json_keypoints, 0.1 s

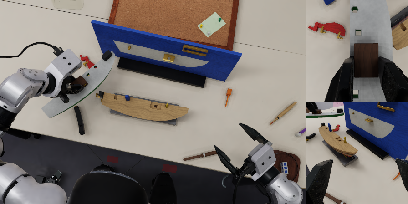R 240 -214 160, 62 76 -20, 78 -63 0, 81. L 308 196 127, 35 -36 -87, -59 -80 9, 27. Camera 82 -54 940, 26 5 -96, 20 -98 0
{"right": {"points": [165.5, -305.5, 183.6, 200.7, -182.5, 159.9, 278.8, -246.0, 159.8]}, "left": {"points": [266.3, 238.6, 230.7, 294.7, 177.0, 129.0, 322.2, 214.6, 124.7]}}

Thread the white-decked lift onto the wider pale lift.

{"right": {"points": [165.5, -305.5, 183.5, 200.4, -182.2, 159.8, 279.1, -246.2, 159.8]}, "left": {"points": [278.4, 185.2, 247.2, 297.1, 123.9, 145.3, 313.7, 134.8, 143.7]}}
